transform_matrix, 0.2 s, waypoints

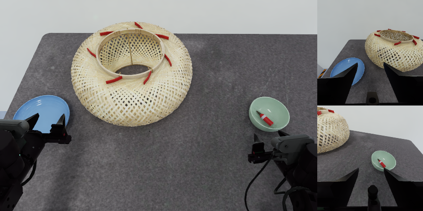R 265 -327 123, 89 2 -46, 9 -99 12, 69. L 286 282 197, 94 -7 -34, -6 -100 4, 70. Camera 0 0 700, 54 -1 -84, -1 -100 1
right matrix: 0.454 0.088 0.887 0.265 0.150 -0.988 0.021 -0.327 0.878 0.124 -0.462 0.123; gripper: 0.069
left matrix: 0.345 -0.056 0.937 0.286 0.019 -0.998 -0.066 0.282 0.938 0.040 -0.343 0.197; gripper: 0.070

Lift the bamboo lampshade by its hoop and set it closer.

right matrix: 0.529 0.136 0.837 0.276 0.191 -0.981 0.039 -0.334 0.827 0.139 -0.545 0.126; gripper: 0.057
left matrix: 0.395 -0.082 0.915 0.309 -0.009 -0.996 -0.085 0.273 0.919 0.026 -0.394 0.211; gripper: 0.059
